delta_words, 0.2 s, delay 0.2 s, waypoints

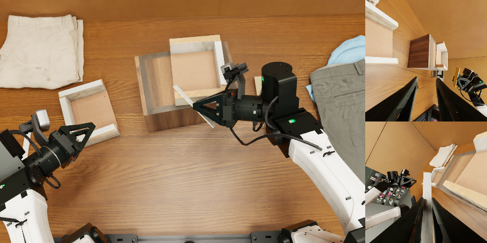R 34 650 281, -93 30 20, 36 73 58, 17. L -230 693 235, 57 40 72, 48 -87 10, 36. Camera 907, -1 94 35, 100 1 0

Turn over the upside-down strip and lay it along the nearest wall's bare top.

R right 5 away 20 tipaway 25 ccw 23 tipright 14 close 15 L left 120 down 70 away 10 tipnear 1 cw 2 tipleft 29 open 1
